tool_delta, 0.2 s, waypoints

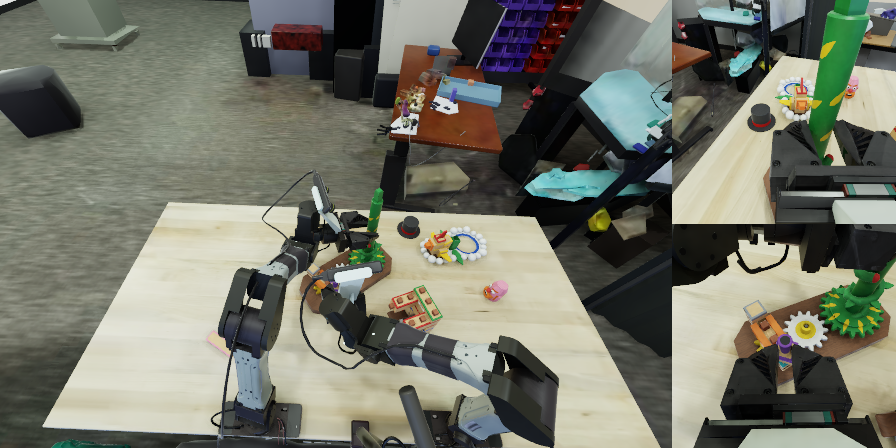R 16 738 371, -20 50 84, 97 0 23, 16. L 120 649 514, 96 11 25, 26 -1 -97, 30. Camera 865, 2 78 63, 100 -2 0

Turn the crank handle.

R500500500500500500496 L488501502499501501470
